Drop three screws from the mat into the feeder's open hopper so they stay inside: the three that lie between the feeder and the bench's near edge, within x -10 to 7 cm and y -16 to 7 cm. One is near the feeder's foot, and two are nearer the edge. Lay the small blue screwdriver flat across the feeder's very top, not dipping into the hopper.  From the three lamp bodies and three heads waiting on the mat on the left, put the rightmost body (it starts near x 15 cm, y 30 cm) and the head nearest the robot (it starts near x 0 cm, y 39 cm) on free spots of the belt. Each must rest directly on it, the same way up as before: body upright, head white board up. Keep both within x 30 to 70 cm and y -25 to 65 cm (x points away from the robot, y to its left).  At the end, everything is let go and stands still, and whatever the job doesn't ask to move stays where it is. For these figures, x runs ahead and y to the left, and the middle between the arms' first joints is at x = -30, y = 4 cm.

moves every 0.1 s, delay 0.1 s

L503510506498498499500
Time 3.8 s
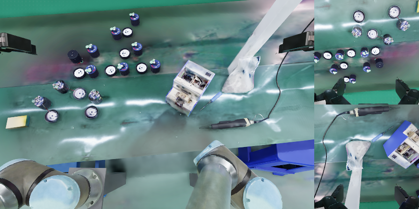C569 R591586321501587549400501499087 L408586321500588548400499502088

L512539520493494497500
L523579536486487494500
L530616540479481492500
L530639531475476492500
L525647513475474494500
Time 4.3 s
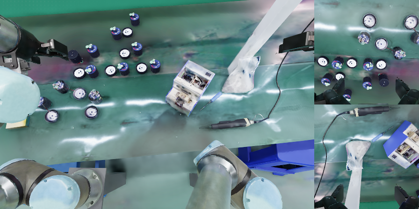C569 R591586321501587549400501499087 L416617333500595530402506483088

L518638496477474496500
L511612484481479498500
L505571484487486499500
L502531491494494500500
L501507498
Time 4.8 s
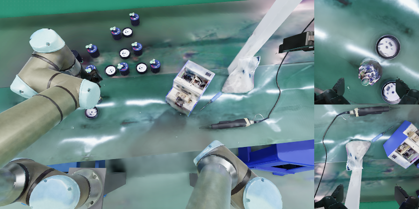C569 R591586321501587549400501499087 L423668331500600501413500452088

hold
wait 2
L499506500
L499512499
L499511498
L500510499
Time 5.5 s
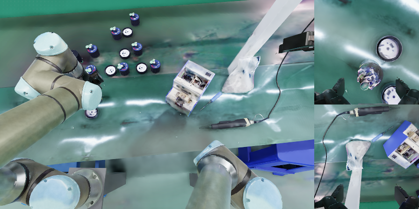C569 R591586321501587549400501499087 L423671331500600500413500451088

L500512500
L500516500
L500517499
L500512500
L500512500
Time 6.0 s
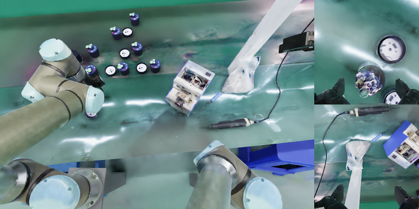C569 R591586321501587549400501499087 L423677330500600500413500451088

L500513500
L500517499
L500517500
L500512500
L500508500
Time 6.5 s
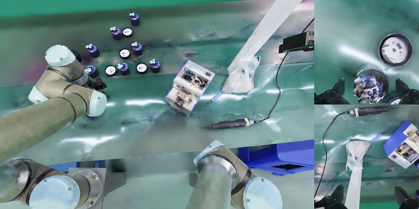C569 R591586321501587549400501499087 L423683330500600500413500451088

L500505500
L500503500500500500460
L500501500500500500460
L500500500500500500460
L500500500500500500460
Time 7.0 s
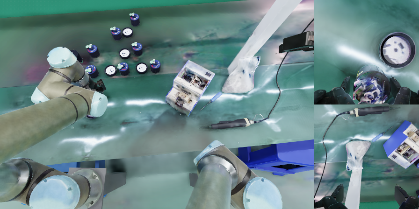C569 R591586321501587549400501499087 L423685330500600500413500451063

L500500500500500500460
L500500500500500500460
L500500500500500500460
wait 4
L499489500
L499478500
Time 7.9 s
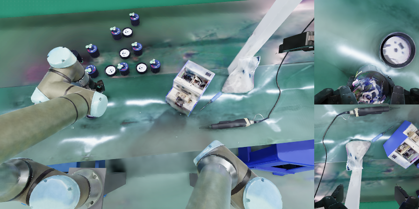C569 R591586321501587549400501499087 L423685330500600500413500451056

L496460512
L493452524
L488451539
L485457544
L483462549
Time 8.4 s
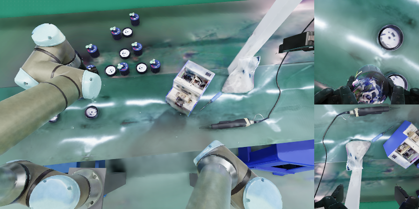C569 R591586321501587549400501499087 L419667340500600500413500451056

L483464549
L483466551
L483466551
L489479532
L496491513
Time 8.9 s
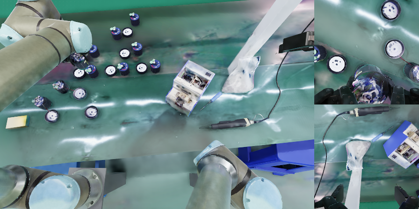C569 R591586321501587549400501499087 L412651362500600500413500451056

hold
hold
hold
L499499506
L497498520
L493500540
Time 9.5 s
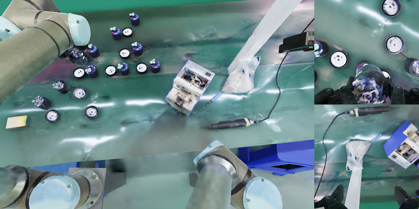C569 R591586321501587549400501499087 L411650365500600500413500451056

L488502559
L483507572
L479512578
L475518579
L471523575
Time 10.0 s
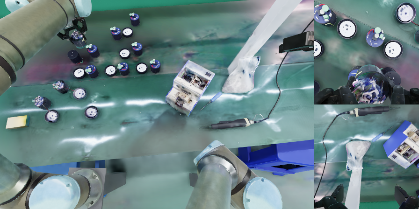C569 R591586321501587549400501499087 L404652394500600500413500451056

L470527567
L472527555
L477524541
L484516525
L493508510
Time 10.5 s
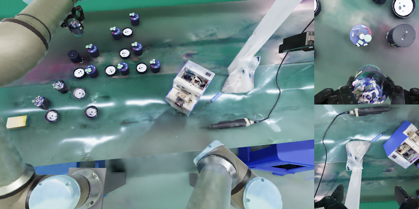C569 R591586321501587549400501499087 L392662420500600500413500451056

L498503502
hold
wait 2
L499507500
L499513500
L499517499
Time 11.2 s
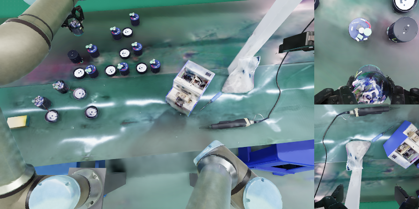C569 R591586321501587549400501499087 L391665422500600500413500451056

L500517499
L500515499
L500515500
L500516500
L500517500
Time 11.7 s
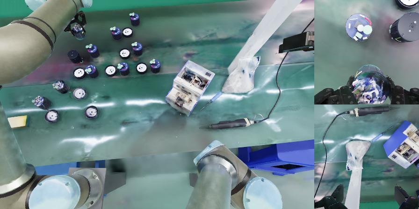C569 R591586321501587549400501499087 L391672422500600500413500451056

L500517499
L500515499
L500515500
L500516500
L500517500
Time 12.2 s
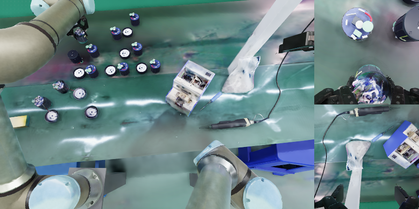C569 R591586321501587549400501499087 L391678422500600500413500451056

L500513499
L500511500
L500510500
L500509500
L500506499
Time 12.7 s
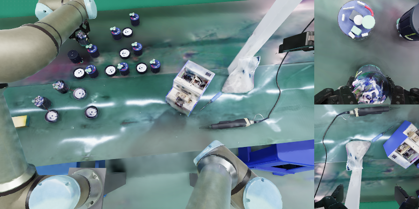C569 R591586321501587549400501499087 L391684422500600500413500451056

L500504499500500500532
L500502499500500500532
L500501500500500500532
L500500500500500500524
L500489500500500500512
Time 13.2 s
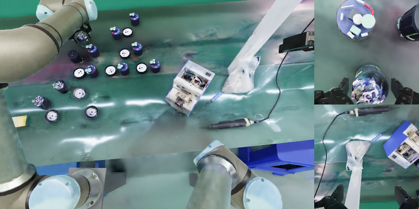C569 R591586321501587549400501499087 L391685422500600500413500451081

L500478500
L501457495500508500500
L502444491500516500500
L506441478500523500500
L509447469501523500500
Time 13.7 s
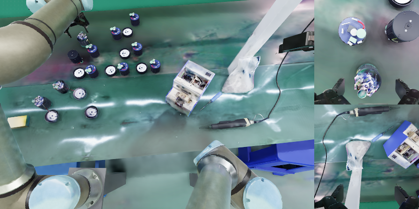C569 R591586321501587549400501499087 L392670419500600499407500462088

L507468475501515500500
L503485490501506500500
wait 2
L502499498
L506499493
L513498484500501500500
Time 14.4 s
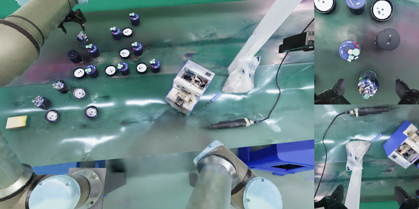C569 R591586321501587549400501499087 L394660412500600500402500478088

L519496475500502500500
L524497465500503500500
L527498456500504500500
L529500448500504500500
L530501440500504500500
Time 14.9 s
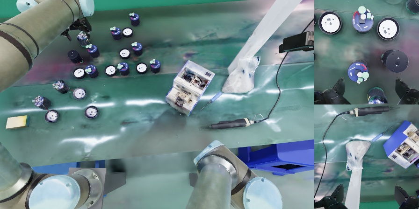C569 R591586321501587549400501499087 L404660397500600499402500482088

L529504433501505500500
L527507427501505500500
L523511423501505500500
L519514420500505500500
L515517419500505500500
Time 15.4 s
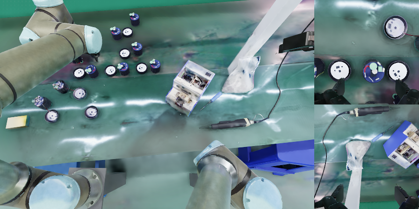C569 R591586321501587549400501499087 L416664365500600500401500490088

L511520420500505500500
L507521423501505500500
L503522428501505500500
L499521436500504500500
L497520445
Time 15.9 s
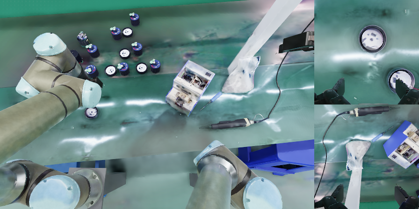C569 R591586321501587549400501499087 L420674329500600500400500498088

L497517455500502500500
L498513466
L498508479501502500500
L499503491
L499501498
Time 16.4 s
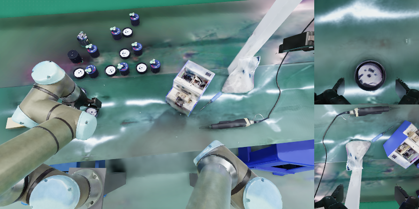C569 R591586321501587549400501499087 L419680312500600500400500501088

hold
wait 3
L500506499
L500512499
L500511499
L500511499
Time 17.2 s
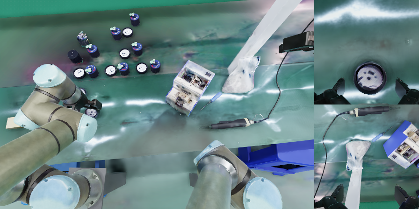C569 R591586321501587549400501499087 L419683312500600500400500501088

L500512499
L500516499
L500513500
L500510500
L500507500
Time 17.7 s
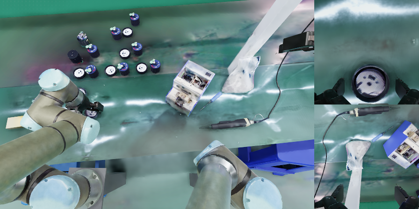C569 R591586321501587549400501499087 L419688312500600500400500501088

L500504500499500500460
L500501500500500500460
L500499500500500500460
L501500500500500500460
L501500500500500500460
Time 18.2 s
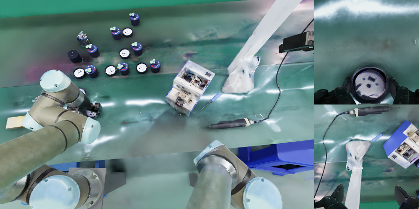C569 R591586321501587549400501499087 L419690312500600500400500501067

L501500501500500500460
L500499500500500500460
hold
hold
hold
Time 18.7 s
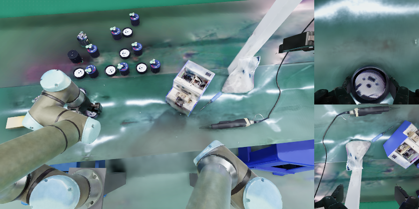C569 R591586321501587549400501499087 L419689312500600500400500501067

hold
L500489501
L500478501
L494461511500495500490
L488453521500490500490
L480452534500486500490
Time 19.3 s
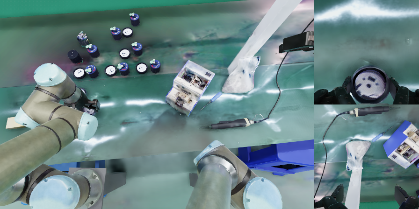C569 R591586321501587549400501499087 L418680314500600500400500498067

L477458539500486500490
L473464543500486500490
L473465544500487500490
L473467545500487500490
L473466545500487500490
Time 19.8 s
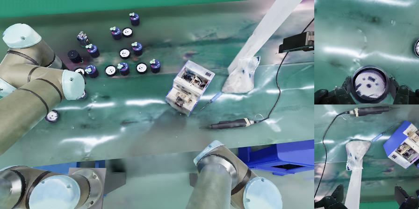C569 R591586321501587549400501499087 L407661333500600500403500476067

L483480528499491500490
L493492511499496500490
L501502499
hold
hold
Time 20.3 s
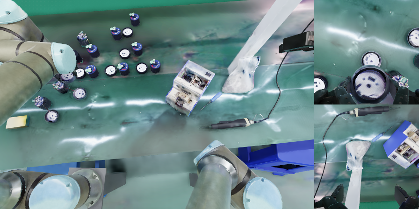C569 R591586321501587549400501499087 L401654342500600500406500467067

L499500504
L496498515
L491496532
L485495548
L478497561
L472501569
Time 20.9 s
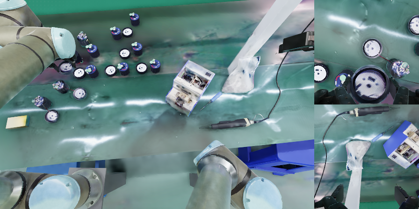C569 R591586321501587549400501499087 L398653355500600500406500467067

L466506575
L460512576
L455517574
L453522568
L453526560
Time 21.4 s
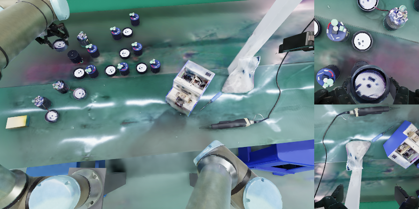C569 R591586321501587549400501499087 L380656389500600500406500467067

L456528550
L461526540
L469521528
L480514517
L491507506
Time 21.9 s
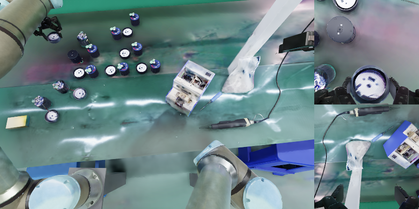C569 R591586321501587549400501499087 L363667409500600500406500467067

L498503501
hold
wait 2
L500507500
L500513500
L500517500
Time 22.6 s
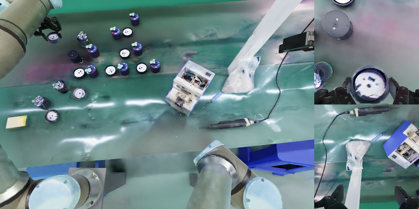C569 R591586321501587549400501499087 L361669410500600500406500467067

L500517499
L500515499
L500515499
L500516500
L500518500
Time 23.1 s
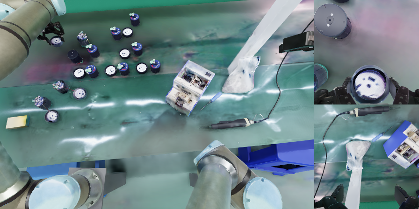C569 R591586321501587549400501499087 L361676410500600500406500467067

L500518500
L500515499
L500515499
L500516500
L500518500
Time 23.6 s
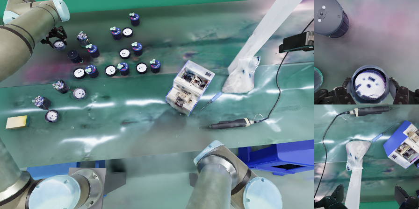C569 R591586321501587549400501499087 L361683410500600500406500467067

L500513500
L500511499
L500510499
L500509499
L500506500
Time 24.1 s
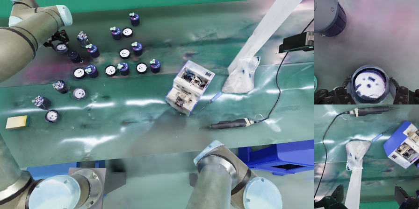C569 R591586321501587549400501499087 L361688410500600500406500467067

L500504500500500500521
L500503500500500500521
L500501500500500500521
L500500500500500500515
L500489500
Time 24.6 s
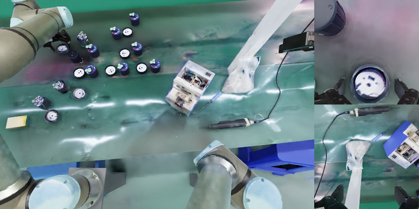C569 R591586321501587549400501499087 L361689410500600500406500467086

L500478500
L500459499
L500448499
L501442493
L503443487
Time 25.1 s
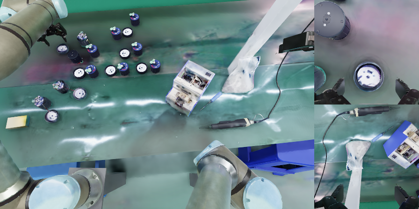C569 R591586321501587549400501499087 L361676409500600499406500467088

L505447476
L507451470
L509458462
L510462458
L511466455
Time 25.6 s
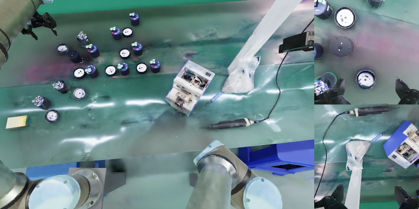C569 R591586321501587549400501499087 L364654396500600500406500467088

L511467455
L508479471
L503490488
hold
hold
